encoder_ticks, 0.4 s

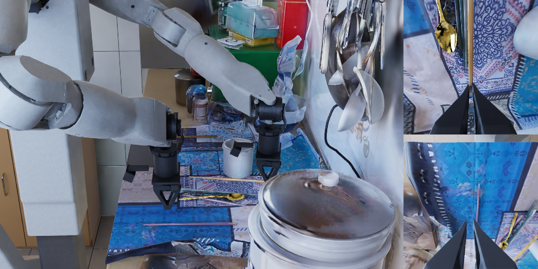R joints -47 -73 88 118 52 32 57, 353 -301 80, 0 0 -100, 2 100 0, 13. L joints 61 3 -89 -51 -43 -45 64, 627 -141 56, 1 1 -100, 18 98 1, 7. Camera 399 -1477 809, 3 91 -42, 100 -3 0
1518,1223,3044,3387,2635,2410,2697,13,2747,2077,1034,1468,1560,1539,2771,7

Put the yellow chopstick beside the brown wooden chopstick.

1518,1223,3044,3387,2635,2410,2697,12,2700,2194,1032,1207,1595,1683,2869,0
